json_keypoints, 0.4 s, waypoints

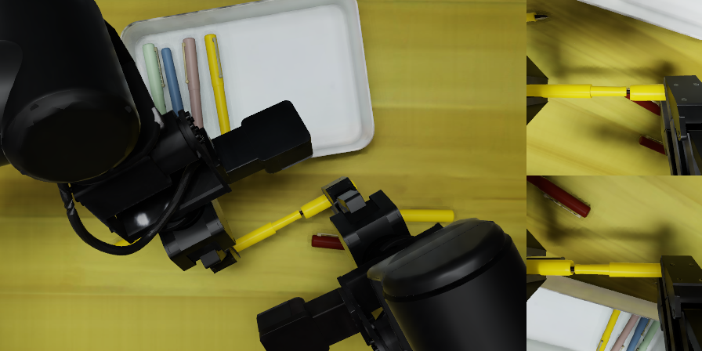R 286 -70 79, 41 23 -88, 78 43 47, 17. L 231 56 80, -42 -23 -88, -78 -40 48, 12. Camera 300 2 698, 2 2 -100, 0 -100 -2
{"right": {"points": [237.7, -97.4, 185.1, 272.2, -77.9, 70.3, 300.8, -62.2, 87.5]}, "left": {"points": [281.5, 82.9, 185.2, 219.0, 49.2, 87.2, 243.6, 62.0, 72.1]}}

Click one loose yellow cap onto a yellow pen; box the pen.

{"right": {"points": [238.3, -93.8, 184.0, 279.6, -70.7, 73.3, 295.1, -62.2, 82.7]}, "left": {"points": [281.4, 82.9, 185.2, 223.4, 51.6, 84.4, 239.0, 59.7, 74.9]}}
